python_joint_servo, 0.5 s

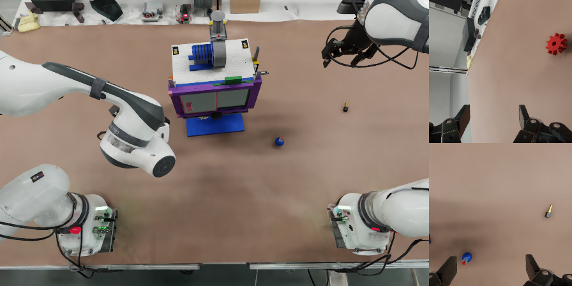R joints 19 -17 -2 -129 0 113 18, 445 -388 331, 0 0 -100, 1 -100 0, 86. L joints 40 39 -108 -155 80 69 -78, 322 357 222, 64 59 -49, -20 -49 -85, 64. Camera -51 23 935, 35 0 -94, 0 -100 -1
right.servo_j([0.325, -0.294, -0.035, -2.253, -0.006, 1.970, 0.310])
right.gripper.move(0.086)
left.servo_j([0.691, 0.684, -1.892, -2.704, 1.391, 1.213, -1.360])
left.gripper.move(0.064)

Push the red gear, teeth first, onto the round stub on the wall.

left.servo_j([1.063, 0.973, -1.944, -2.746, 1.457, 1.271, -1.307])
left.gripper.move(0.078)
